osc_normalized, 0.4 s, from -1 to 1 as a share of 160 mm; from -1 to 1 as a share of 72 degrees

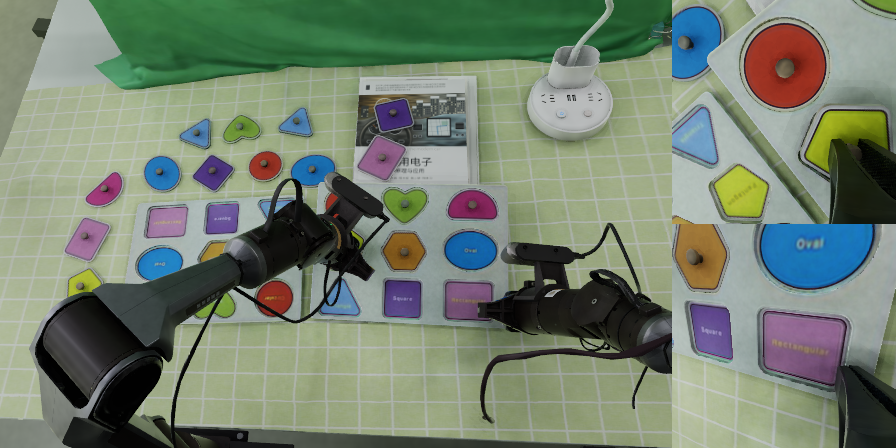R 228 -138 24, 25 40 -88, 9 -92 -39, 1. L 313 100 55, 31 -8 -95, -59 -80 -13, 12. Camera 1 -5 837, 41 13 -90, 6 -99 -12

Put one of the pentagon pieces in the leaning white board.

[0.000, 0.002, 0.000, 0.000, 0.000, 0.000, 0.96, 0.006, 0.005, -0.039, 0.000, 0.000, 0.000, 0.85]
